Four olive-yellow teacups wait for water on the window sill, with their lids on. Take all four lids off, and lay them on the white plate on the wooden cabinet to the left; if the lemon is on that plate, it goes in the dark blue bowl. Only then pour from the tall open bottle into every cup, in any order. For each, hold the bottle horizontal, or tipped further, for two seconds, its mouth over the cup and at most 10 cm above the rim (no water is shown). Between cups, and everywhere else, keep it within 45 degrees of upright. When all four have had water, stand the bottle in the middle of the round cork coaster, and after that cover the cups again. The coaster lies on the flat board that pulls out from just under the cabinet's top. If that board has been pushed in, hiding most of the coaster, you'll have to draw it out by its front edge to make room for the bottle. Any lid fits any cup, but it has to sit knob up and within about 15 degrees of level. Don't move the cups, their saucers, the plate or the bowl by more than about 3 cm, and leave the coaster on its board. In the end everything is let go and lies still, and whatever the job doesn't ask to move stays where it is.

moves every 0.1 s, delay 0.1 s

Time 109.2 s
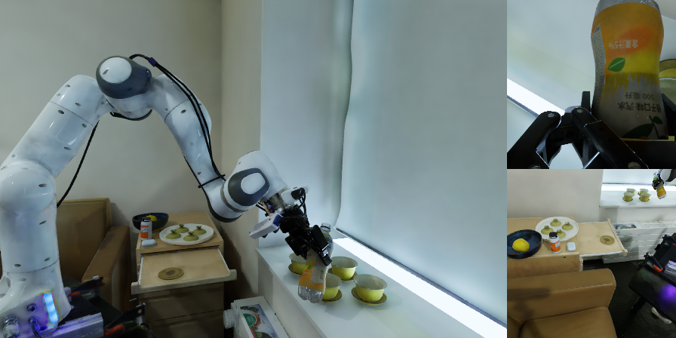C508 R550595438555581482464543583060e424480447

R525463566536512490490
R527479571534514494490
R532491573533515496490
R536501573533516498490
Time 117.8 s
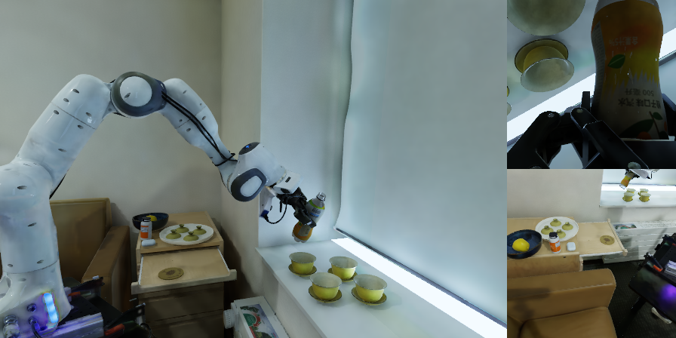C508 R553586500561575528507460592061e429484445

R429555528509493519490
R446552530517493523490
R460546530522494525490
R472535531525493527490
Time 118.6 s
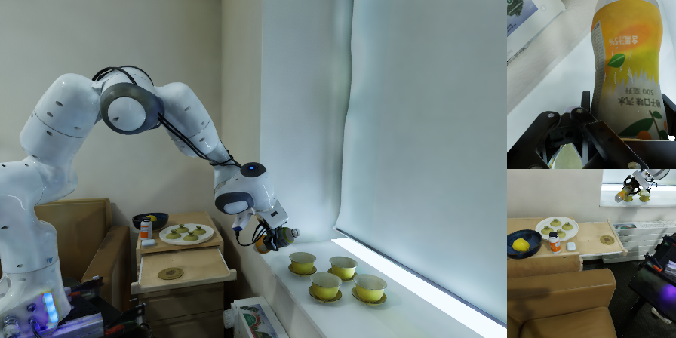C508 R525607505521581555531441575061e437489416

R500480536534496525490
R503475532533496523490
R506472528532496520490
R508474525527496515490
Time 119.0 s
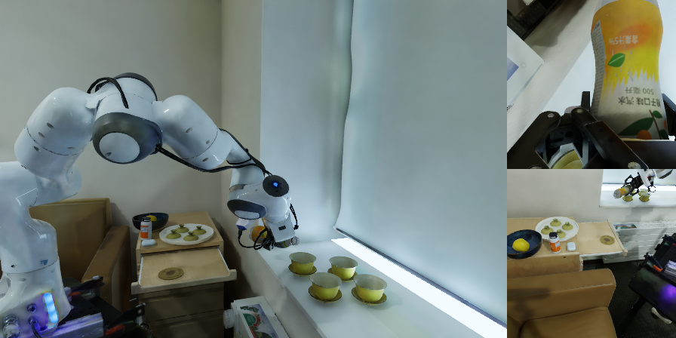C508 R522604509501567574550436558061e442500403

R509477522522496510490
R508482521516497504490
R507484520512497501490
R505485519509496499490
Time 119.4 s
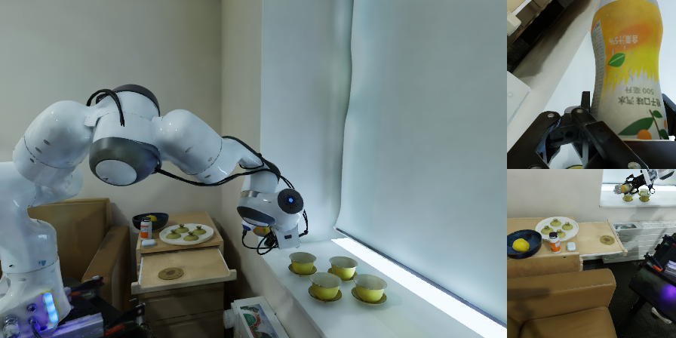C508 R523602510494556583558435548061e444507397

R504486517508496498490
R504486516508496498490
R504488515507496498490
R504490513506497498490
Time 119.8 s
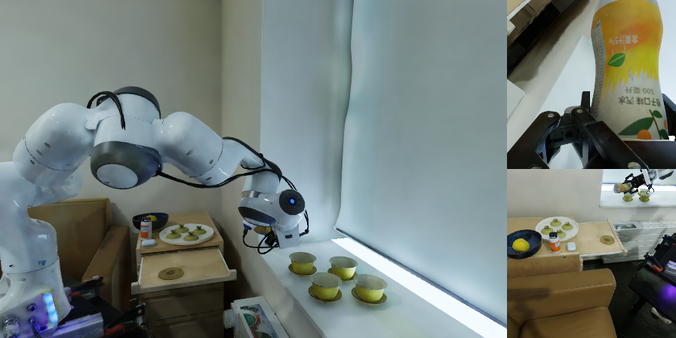C508 R523600512493553584558433547061e444509397

R503495508505498498490
R502499504503499499490
Re501501502
hold
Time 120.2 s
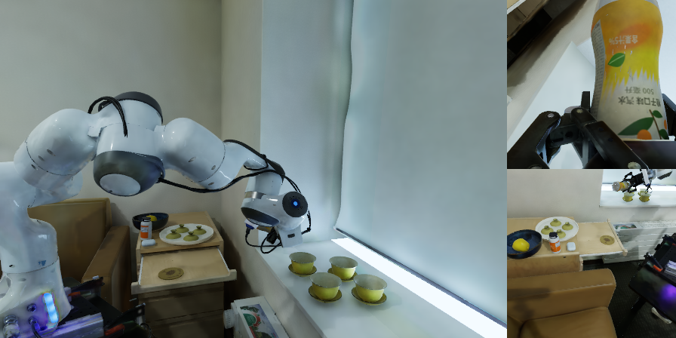C508 R524598515492549587556430544061e445511397

hold
hold
hold
hold
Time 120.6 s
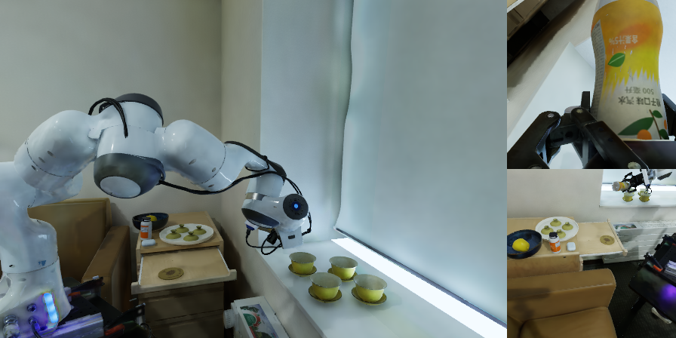C508 R525598515492547588556430543061e445512397

R498501499
R498501499
R498501499
R498501498
R498501498
R498501499
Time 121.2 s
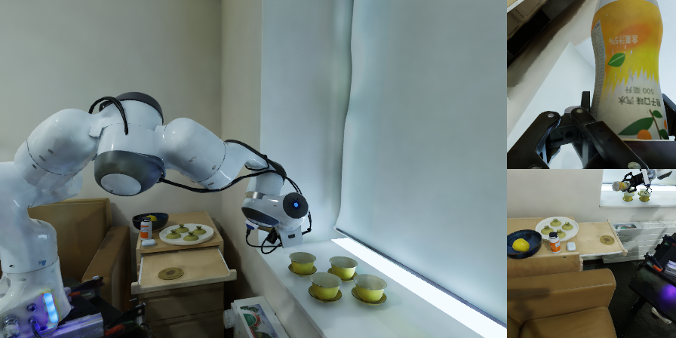C508 R525598515492548587556430544061e445511397

R498501499
R498501500
hold
hold
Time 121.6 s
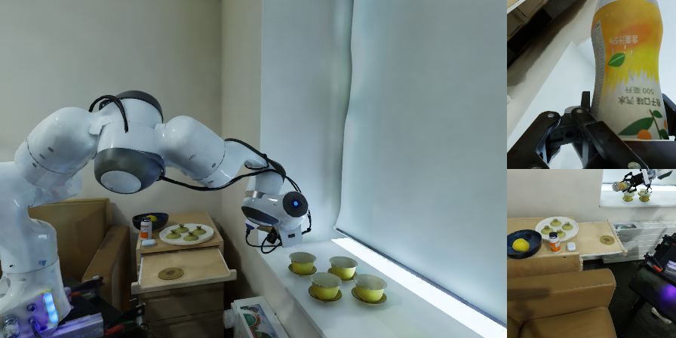C508 R524598515492549587556430545061e445511398

hold
hold
hold
hold
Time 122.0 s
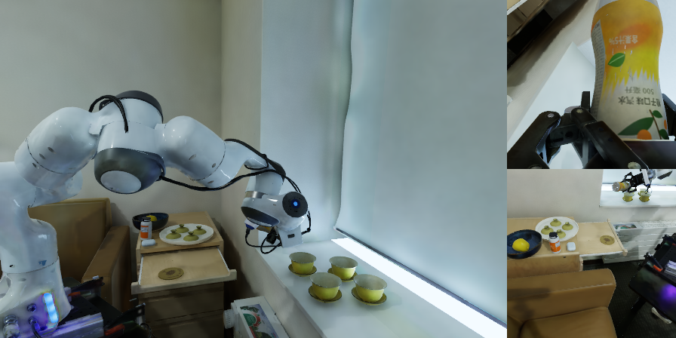C508 R524598515492549587556430545061e445511398

hold
hold
hold
hold
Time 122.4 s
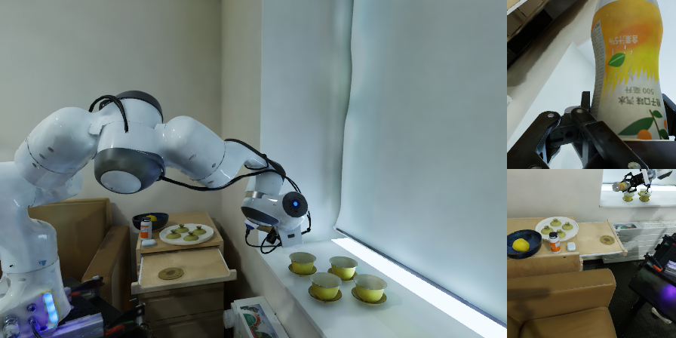C508 R524598515492549587556430545061e445511398

hold
hold
hold
hold
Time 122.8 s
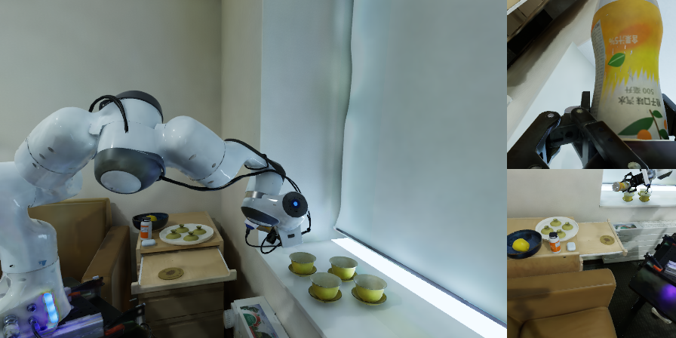C508 R524598515492549587556430545061e445511398

hold
hold
hold
R500502500498500498490
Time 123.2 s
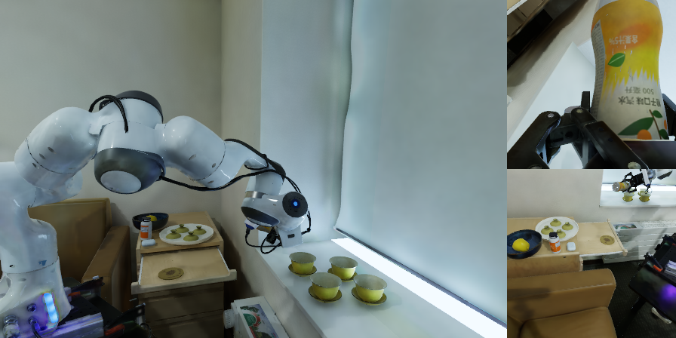C508 R524598515492549587556430545061e445510398

R500504500496500496490
R501509500490500490490
R500515499485500484490
R501520498478499477490
R501523496473498472490
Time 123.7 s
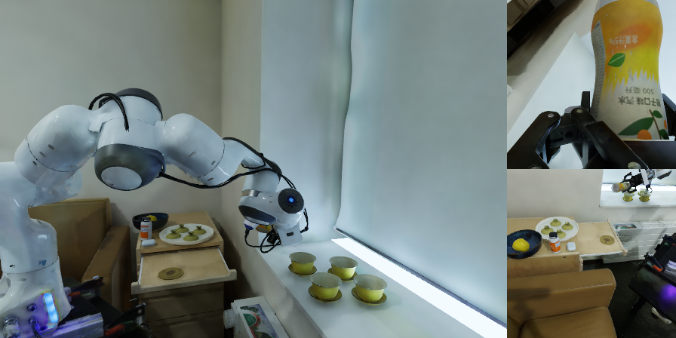C508 R525600515497555584552429548061e444508400

R503521493469497468490
R505517490468497467490
R509508486467497466490
R512501483468497467490
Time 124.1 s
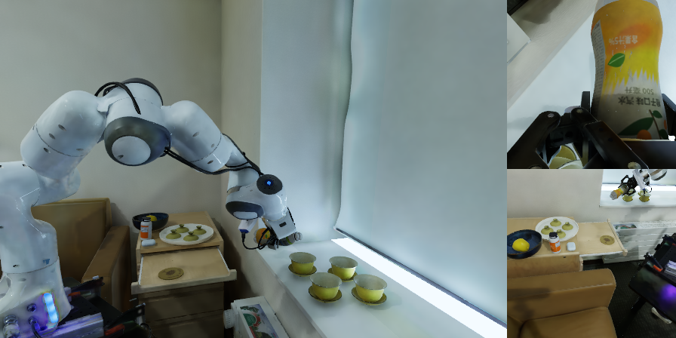C508 R527608514515573566533433566061e443499411

R514490480469497467490
R515481480470497467490
R508474485477492466490
R499470492483486466490
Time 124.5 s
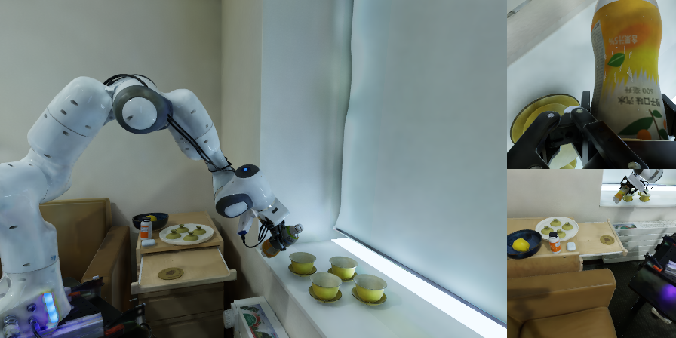C508 R532607508539581543513449585061e437489430

R485476499491477469490
R476487500495470472490
R469495503499465475490
R465497507502463477490
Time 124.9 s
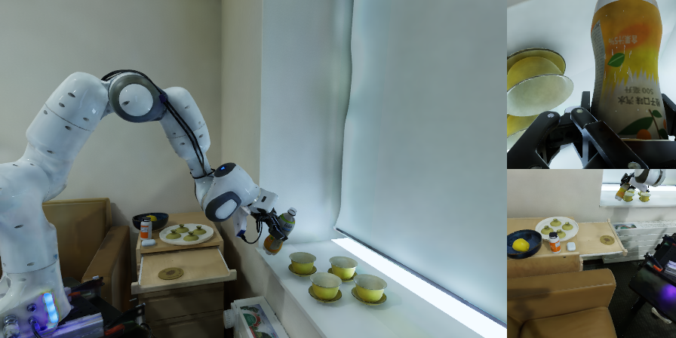C508 R530599508554571545482458589061e434485432

R463499513504461479490
R461499519506461479490
R459499523507460480490
R457498525508460480490e519575411
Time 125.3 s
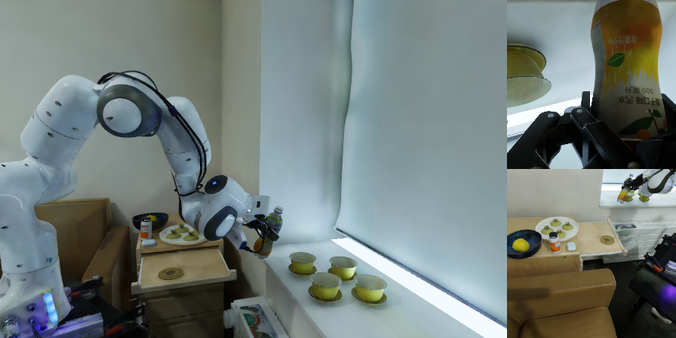C508 R518599509546562564444463575061e439492413

R455500526508460481490
R461502525508464483490
R480493520509473483490
R481489521512473483490
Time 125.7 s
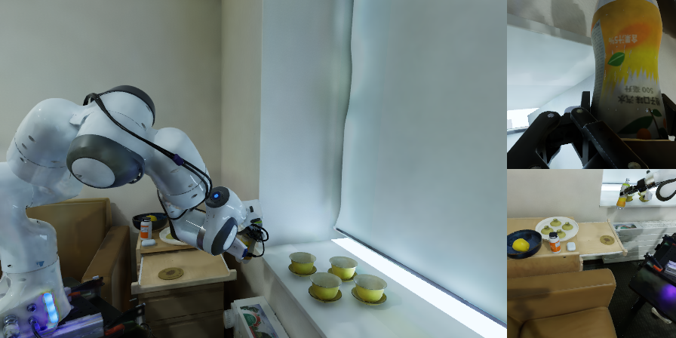C508 R500603513523559577416471547061e440511388

R472489525513469482490
R453492529511464483490e475599465
R439490532511461484490e482571481
R427491531509461485490
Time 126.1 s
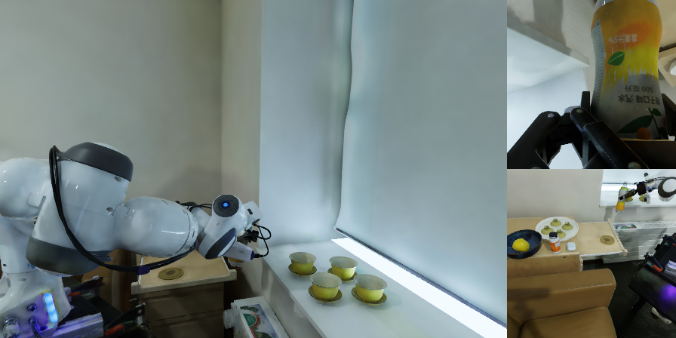C508 R490606516504555583404480518061e434538370

R420493528506461485490
R415493524504465486490e505494505
R413494521503468487490e511479510
R412497519501473489490
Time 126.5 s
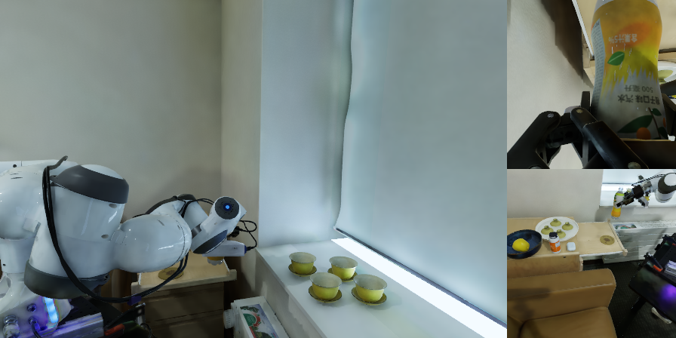C508 R465606524478553582402490480061e433546369

R411503516498476489490
R414508514498480490490
R418510512499483491490e521462529
R434516511501488491490e521468531
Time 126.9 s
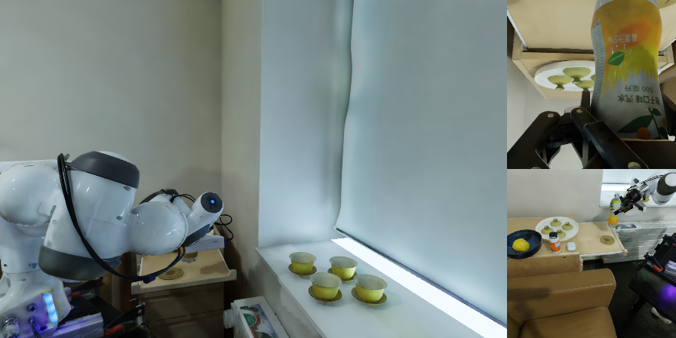C508 R437607529461555574410493458061e437540373

R447521509501491492490
R469523507502494492490
R484522506503496492490
R496515505504498493490
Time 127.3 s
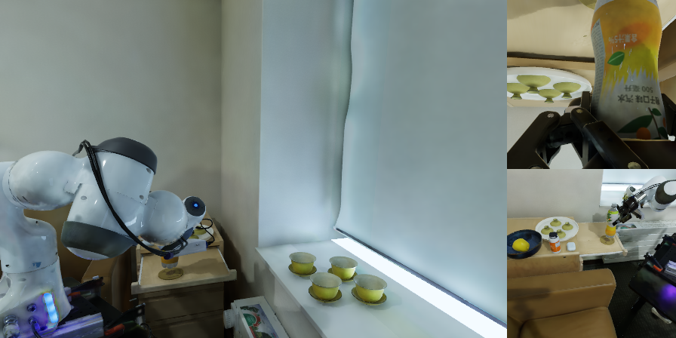C508 R419614531455557569414493450061e442535381

R502511506504499493490
R506505507504499493490e505499509
R507501508505499494490
R507499509505499494490
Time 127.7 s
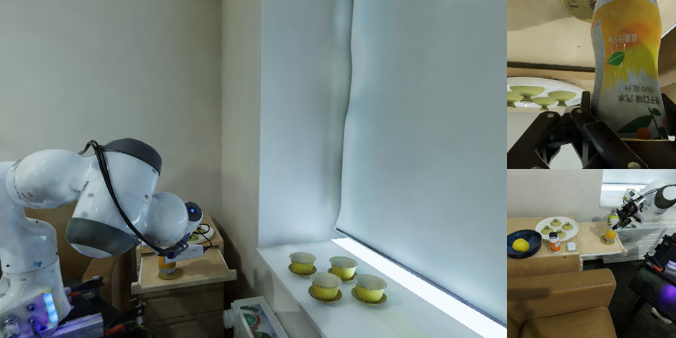C508 R418618530455558568414493450061e443535383

R506498509505499494490e504497508
R506498509505499494490e504497508
R505497509505499494490
R504498507503499495490
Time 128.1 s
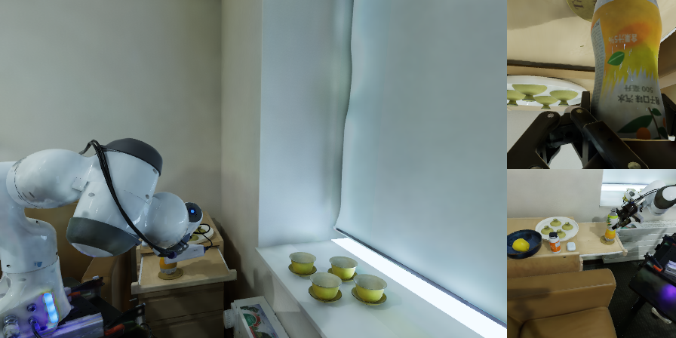C508 R418618531457557569414495450061e443535383

R503499505502499497490
R502500502
hold
hold
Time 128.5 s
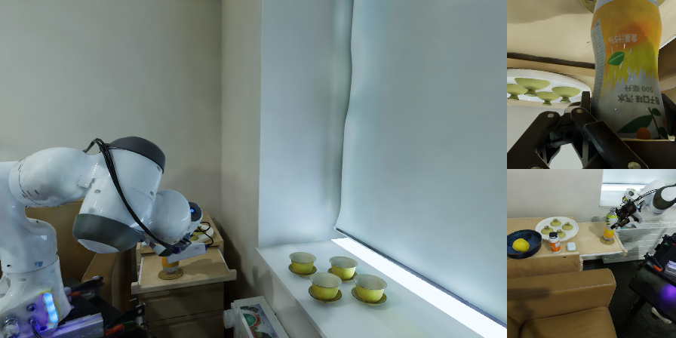C508 R419618533458557570414500449061e444534385

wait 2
R499503500498500499490
R498506502497500498490
R498510502497500498490
R498512503496501499490
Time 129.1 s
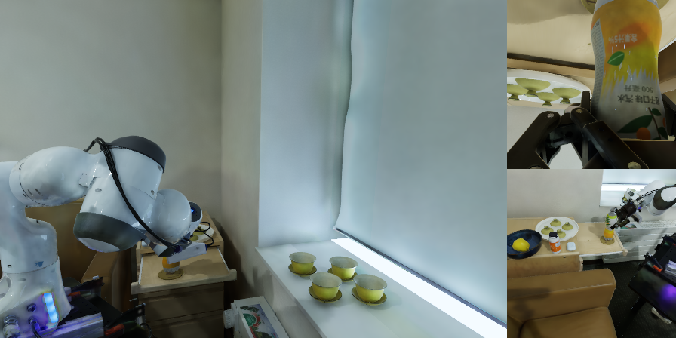C508 R419618533458558570414501448061e445534386

R499509503497501500490
R500506502497502501490
R501503501497502501490
R501503500497502501490
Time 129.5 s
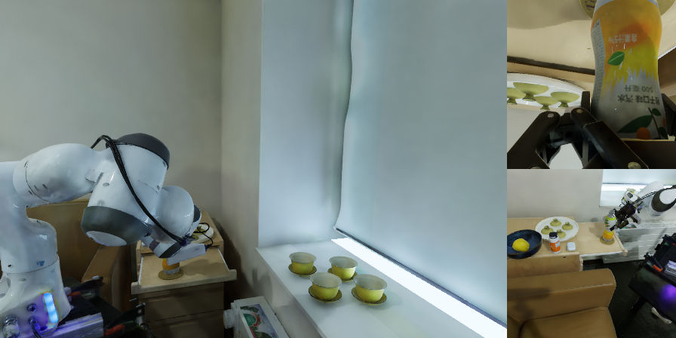C508 R419620533459559569415502448061e446533389

R501503500497501501490
R500503500498501501490
R500503500
R500503500
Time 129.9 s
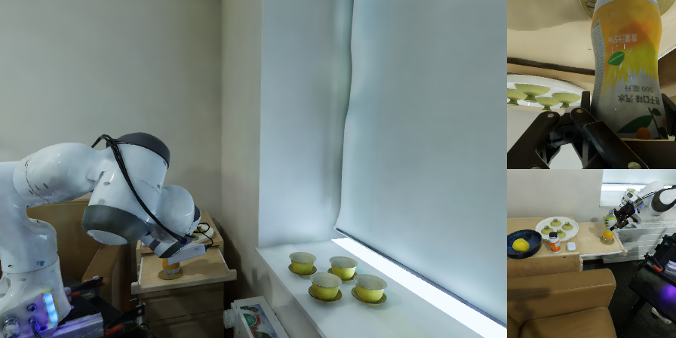C508 R419620533459559569414501449061e446532389

R500503500
R500503499
R499503499
R499503499
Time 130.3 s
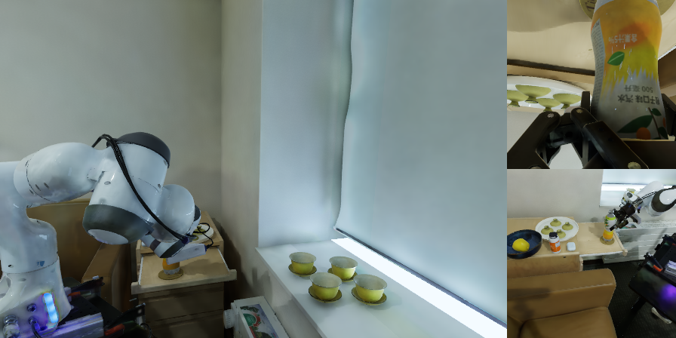C508 R419620534459560569414500449061e446532390

R499503499
R499502499499500500524
R499502499499500500524
R499502499499500500524
R500499500500500500518
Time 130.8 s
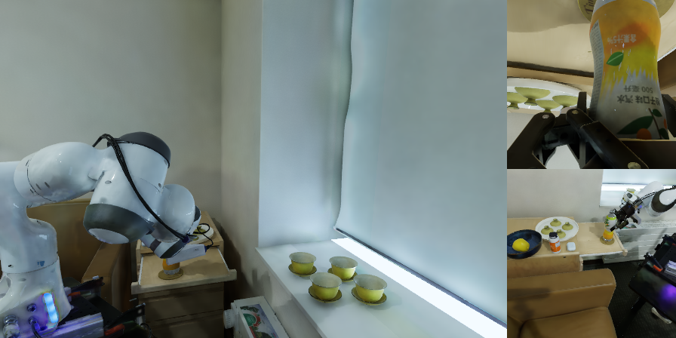C508 R419621533459560569414500449071e446532390

R501495501501500500510
R501494501
R503491497
R505488493
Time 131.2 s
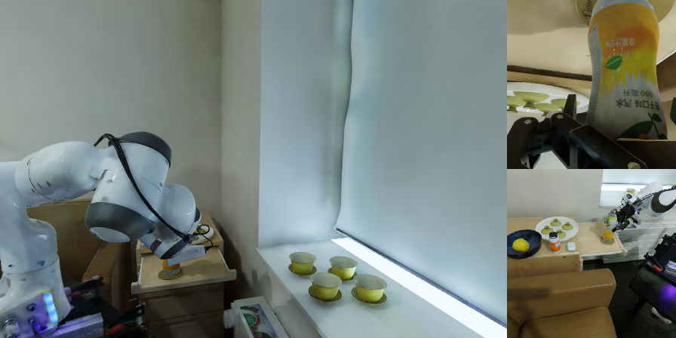C508 R419622533459561568414500449085e446532390

R512477481
R517468469500501501500
R518453459498504501500
R516441454496507501500
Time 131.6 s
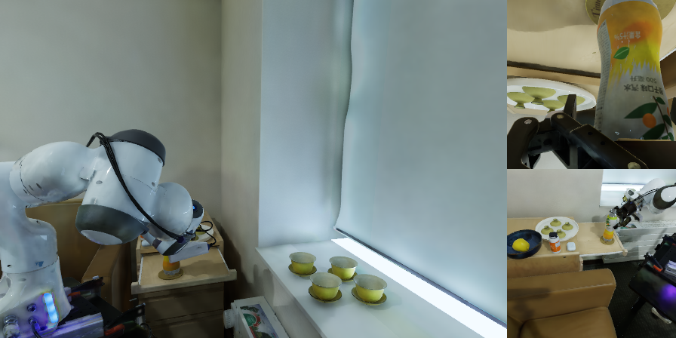C508 R423617530461561569413500451085e444530385

R504436464494509500500
R493435476491510500500
R481446499489510500500
R476456517488511500500
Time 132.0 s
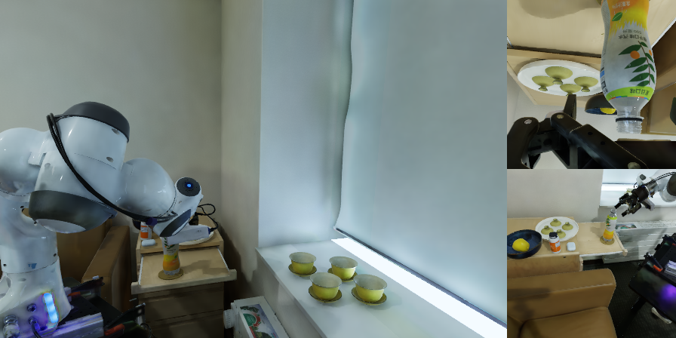C508 R428599523468563571408498460085e435517374

R476474543487515499500
R479487563485518498500
R488506571483519496500
R502509561485516493500
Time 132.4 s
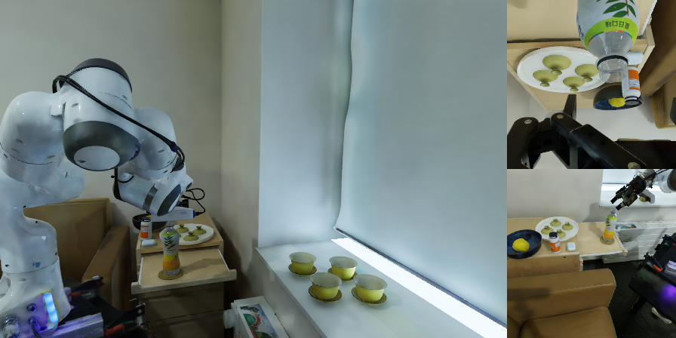C508 R418590534473569567404489473085e434495393

R517514557486516489500
R526506545490515490500
R528513543491516492500
R525512539493515495500
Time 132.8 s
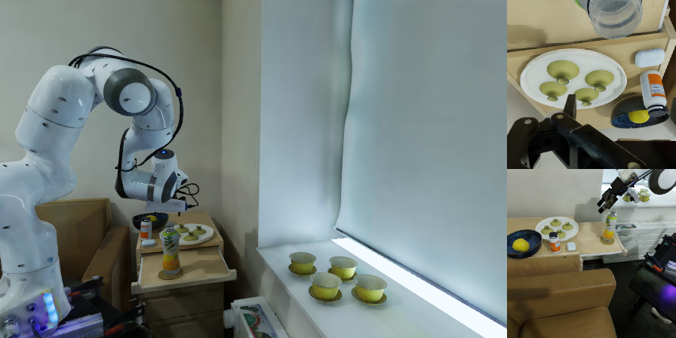C508 R415594552484579559401491486085e425476430

R523520542492516497500
R518519540493515498500
R517526545492516499500
R515525537493514499500
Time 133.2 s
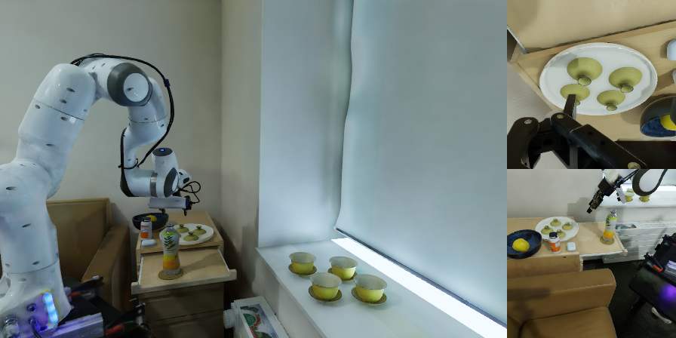C508 R419598565496583555400495500085e414473449

R517535545490516500500
R516534532490513500500
R518547542488514501500
R519560550487516501500
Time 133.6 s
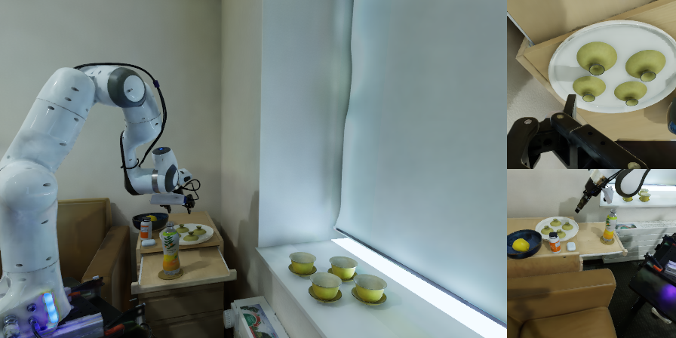C508 R421600578504586552401497513085e404476464

R521572550487516501500
R519580549487514501500
R516581533489510501500
R517578519491507501500
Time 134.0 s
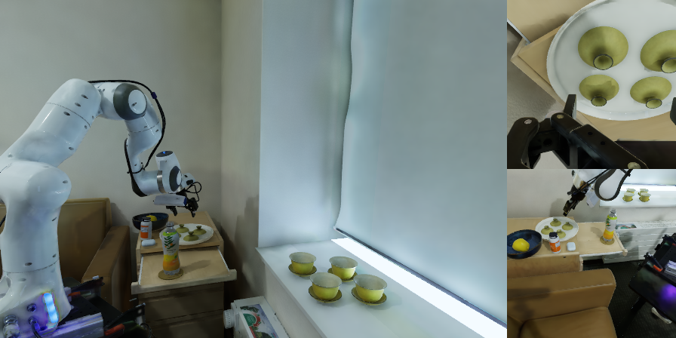C508 R423610593511589543403499526085e399485478

R517567505493505501500
R516557496494504501500
R514544492495503501500
R511534490495503501500
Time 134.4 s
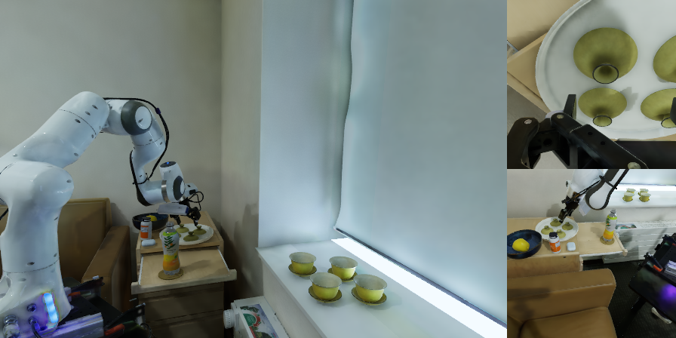C508 R424622599512591541404500529085e399495486

R509529489496502501500e499514509
R508528488495502501500
R507528488495501501500
R507528487495500500500
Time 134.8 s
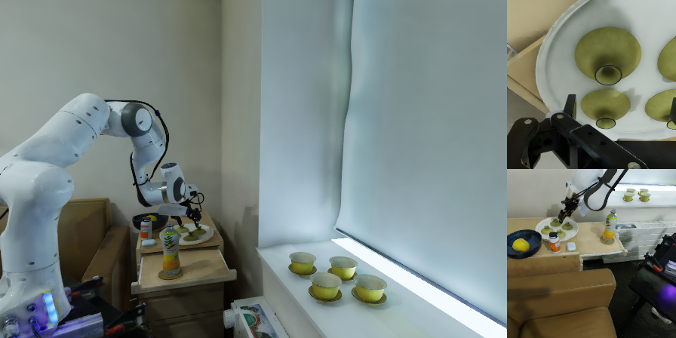C508 R425623600512591540405499531085e399497487

R508526488496499500500
R506519491497499500500
R503510497
hold
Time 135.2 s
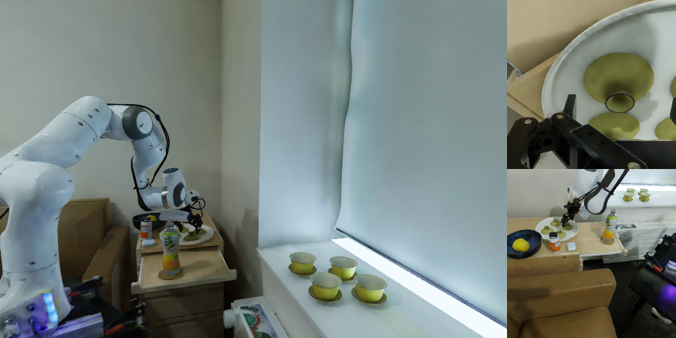C508 R427630596512592537405500531085e399499488

R500497502
R499496501
R499497500
R498498498
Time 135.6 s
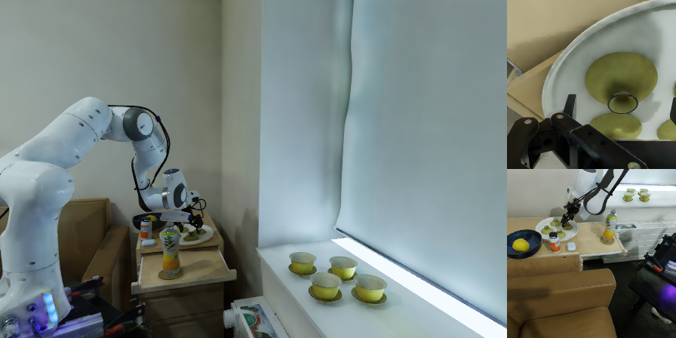C508 R427630597512592537405500531085e399500489

R498498498
R498498498
R498498498
R499499498
R500499497
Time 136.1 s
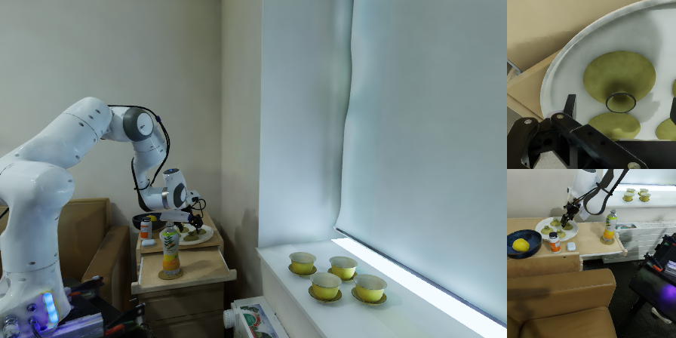C508 R427630597512592537405500531085e399500489

R500499497
R500499497
R501498497499501500460
R501498497499501500460
R501499497499501500460
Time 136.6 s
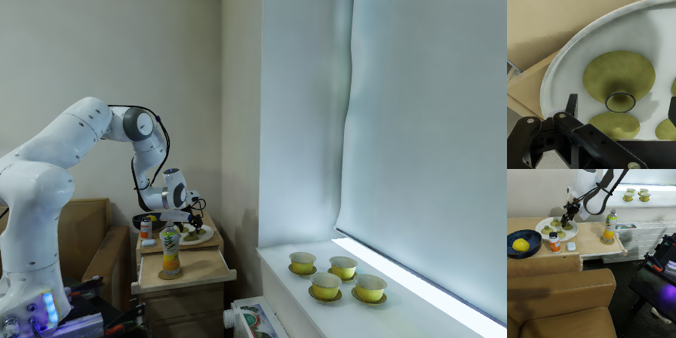C508 R427630597512592537405500531077e399500488

R501499497500501500460
R501500498500500500460
R501500499500500500460
R501500500500500500460
